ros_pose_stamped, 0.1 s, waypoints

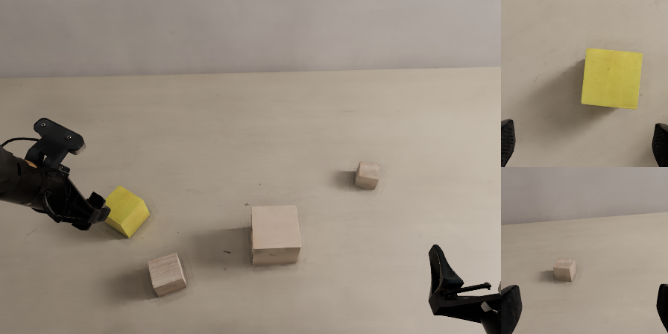R 179 -303 188, 97 1 -25, -1 -100 -6, 100. L 306 278 132, 33 -13 -93, -49 -87 -5, 100. Camera -8 0 684, 56 -1 -83, -1 -100 0
right_pose: {position: {x: 0.1792, y: -0.3026, z: 0.1877}, orientation: {x: -0.790, y: 0.021, z: -0.613, w: 0.022}}
right_gripper: {position: 0.0998}
left_pose: {position: {x: 0.3059, y: 0.2782, z: 0.1318}, orientation: {x: 0.951, y: -0.251, z: 0.180, w: 0.023}}
left_gripper: {position: 0.0998}

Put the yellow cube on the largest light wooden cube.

left_pose: {position: {x: 0.3284, y: 0.2610, z: 0.1089}, orientation: {x: 0.946, y: -0.285, z: 0.148, w: 0.045}}
